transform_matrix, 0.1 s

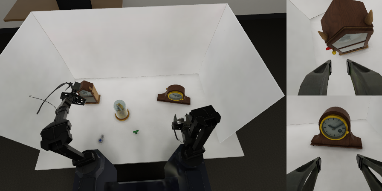R 252 -284 149, 95 -2 -33, -2 -100 0, 66. L 418 409 195, 64 10 -76, -23 -92 -32, 27. Camera -163 -31 1092, 53 -1 -85, -6 -100 -2
right matrix: 0.325 -0.025 0.945 0.252 -0.012 -1.000 -0.022 -0.284 0.945 -0.004 -0.326 0.149; gripper: 0.066
left matrix: 0.729 -0.234 0.644 0.418 -0.382 -0.919 0.099 0.409 0.568 -0.318 -0.759 0.195; gripper: 0.027

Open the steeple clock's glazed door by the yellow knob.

right matrix: 0.326 -0.025 0.945 0.252 -0.013 -1.000 -0.022 -0.284 0.945 -0.005 -0.326 0.150
left matrix: 0.809 -0.096 0.580 0.429 -0.118 -0.993 0.001 0.420 0.576 -0.070 -0.815 0.183; gripper: 0.028
